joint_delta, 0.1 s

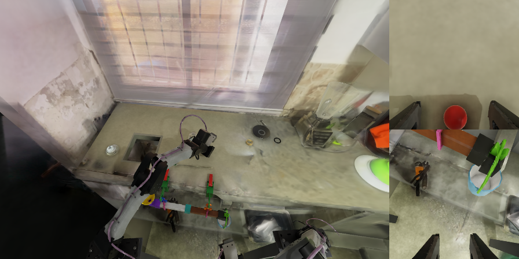R joints 113 130 62 -33 42 104, -18 -74 -56, 67 14 -73, 23 -97 3, 23. L joints -42 150 121 -20 1 1, 484 -41 22, 48 -44 -76, -68 -74 0, 50. Camera -79 64 875, 64 -3 -77, -4 -100 0

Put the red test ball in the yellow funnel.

R500500500500500500501 L499506505485500499499
